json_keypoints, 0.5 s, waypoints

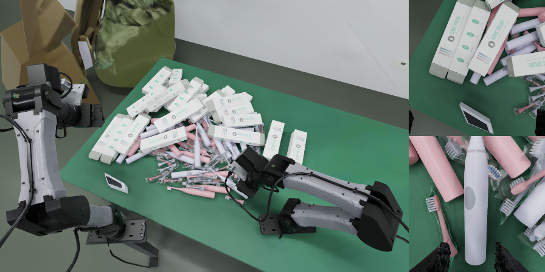R 132 -155 78, 18 23 -96, 78 -62 -1, 37. L 276 356 322, 47 -1 -88, 0 -100 2, 94. Camera -173 4 884, 56 -2 -83, -4 -100 0
{"right": {"points": [110.7, -183.4, 192.6, 110.0, -137.8, 78.1, 154.3, -173.0, 77.7]}, "left": {"points": [219.1, 357.8, 428.3, 275.8, 299.4, 323.3, 275.3, 413.4, 321.6]}}

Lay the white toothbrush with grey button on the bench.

{"right": {"points": [114.2, -182.5, 137.7, 112.9, -136.4, 23.4, 157.6, -170.7, 22.9]}, "left": {"points": [219.0, 357.7, 428.4, 275.7, 299.3, 323.4, 275.3, 413.3, 321.7]}}
